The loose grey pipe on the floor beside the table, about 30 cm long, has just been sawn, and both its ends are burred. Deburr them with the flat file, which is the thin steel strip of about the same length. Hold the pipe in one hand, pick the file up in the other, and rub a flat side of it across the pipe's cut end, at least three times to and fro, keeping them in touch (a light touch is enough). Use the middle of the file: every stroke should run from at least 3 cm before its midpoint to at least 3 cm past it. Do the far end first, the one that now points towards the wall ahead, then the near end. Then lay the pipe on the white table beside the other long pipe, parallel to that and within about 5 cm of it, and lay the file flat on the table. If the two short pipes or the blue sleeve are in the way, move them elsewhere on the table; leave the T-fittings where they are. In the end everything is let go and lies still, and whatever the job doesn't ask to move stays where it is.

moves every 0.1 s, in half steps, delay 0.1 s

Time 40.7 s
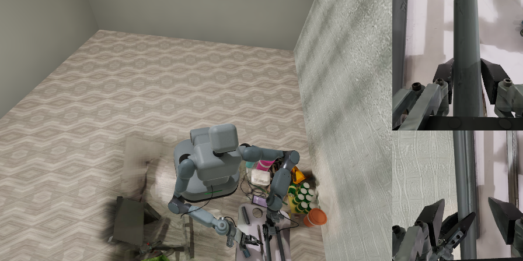C552 R610886307588537472462592504051e466869374 L629896313493578438401499510029e676818438

R407432536 L572542503501490498490
R431448529 L552532504501494498490
R446462520e455488527 L539524504501496498490e504484498
R473482513e481498519 L522512504e505486496
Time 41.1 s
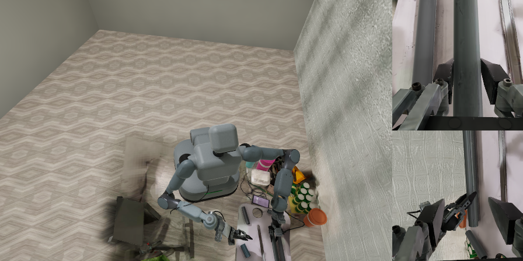C552 R593874313589537472463593503051e450865379 L641903313496578438400500506029e676816440

R489496505 L510504503
R498504503
R497504500
hold
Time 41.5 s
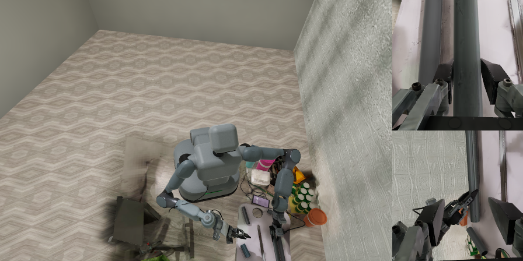C552 R591872314589537472463593503051e448865381 L643904313497578438400500505029e676815440

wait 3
L500508500
L503514500
L503526500
L503534502
L499536504502502501490
